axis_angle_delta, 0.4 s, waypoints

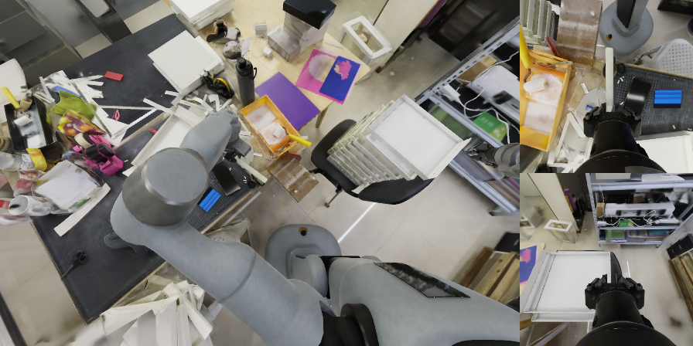R 449 -474 220, 36 -40 -85, -74 -67 0, 24. L 472 417 64, -2 -3 -100, -78 62 0, 22. Camera 200 311 872, 25 0 -97, 1 -100 0

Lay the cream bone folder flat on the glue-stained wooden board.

right position: 0.0 0.0 0.0; rotation: -0.12 0.73 -0.67 0.1; gripper: 2.6
left position: -3.4 -13.2 0.5; rotation: 0.20 -0.15 -0.97 7.2; gripper: 0.0
